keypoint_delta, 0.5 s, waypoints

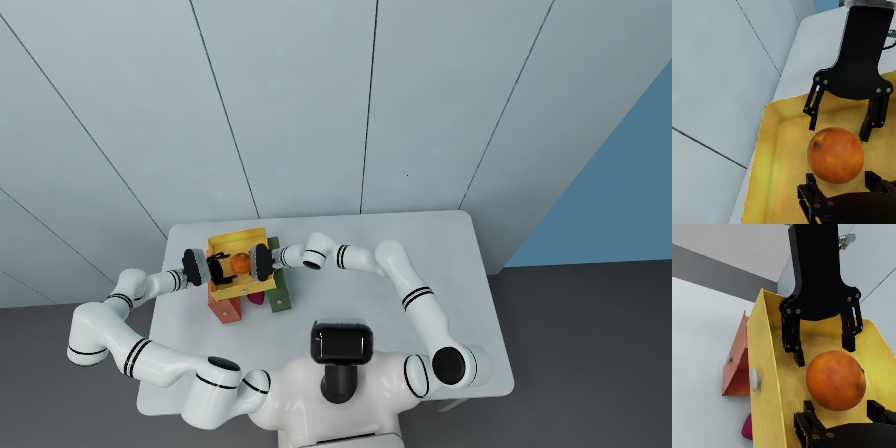R -266 1141 556, -64 72 26, -6 -38 92, 62. L -342 1137 541, 47 71 52, 34 40 -85, 61. Camera 1371, -1 85 52, 100 1 0

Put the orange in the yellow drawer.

R568402483510507481500511492 L481419451503498506466514504
